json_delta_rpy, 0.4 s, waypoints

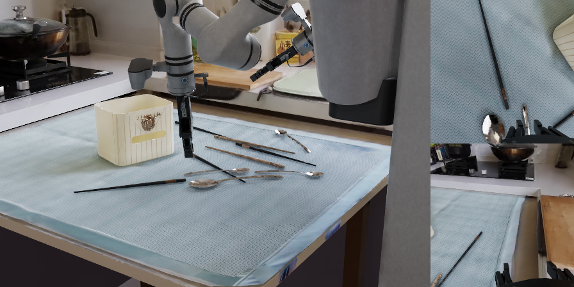R 417 -334 136, 78 20 -60, 25 -97 0, 63. L 318 152 68, 1 -14 -99, 54 -83 12, 22. Camera -435 1183 511, 52 -79 -32, -84 -55 -1

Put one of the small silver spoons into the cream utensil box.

{"left": {"position": {"x": -30.7, "y": -52.5, "z": -26.3}, "rotation": {"roll": 2.4, "pitch": 8.4, "yaw": 5.9}, "grip": 0.33}}
